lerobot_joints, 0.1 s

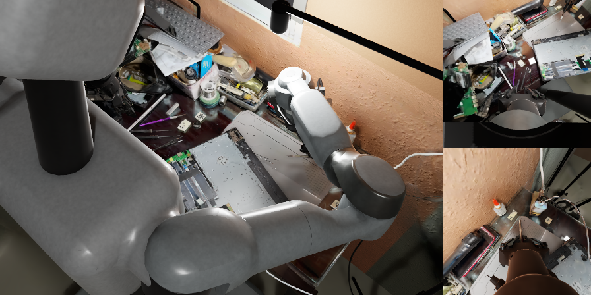R joints 9 63 -65 77 152 21 78, 551 -145 53, 19 -24 -95, -78 -62 0, 9. L joints 98 41 -17 -129 -105 11 -13, 290 304 131, 23 -13 -96, -50 -87 0, 28. Camera -95 -372 1147, 39 34 -85, 66 -75 0
{"right_j1.pos": 9.5, "right_j2.pos": 63.4, "right_j3.pos": -65.5, "right_j4.pos": 76.6, "right_j5.pos": 151.6, "right_j6.pos": 21.2, "right_j7.pos": 77.9, "right_grip.pos": 10, "left_j1.pos": 98.2, "left_j2.pos": 40.6, "left_j3.pos": -17.5, "left_j4.pos": -129.3, "left_j5.pos": -104.7, "left_j6.pos": 11.4, "left_j7.pos": -13.1, "left_grip.pos": 31}

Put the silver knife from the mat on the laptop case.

{"right_j1.pos": 9.6, "right_j2.pos": 62.6, "right_j3.pos": -65.8, "right_j4.pos": 78.2, "right_j5.pos": 151.3, "right_j6.pos": 20.3, "right_j7.pos": 77.7, "right_grip.pos": 2, "left_j1.pos": 98.2, "left_j2.pos": 40.6, "left_j3.pos": -17.5, "left_j4.pos": -129.3, "left_j5.pos": -104.7, "left_j6.pos": 11.4, "left_j7.pos": -13.1, "left_grip.pos": 32}
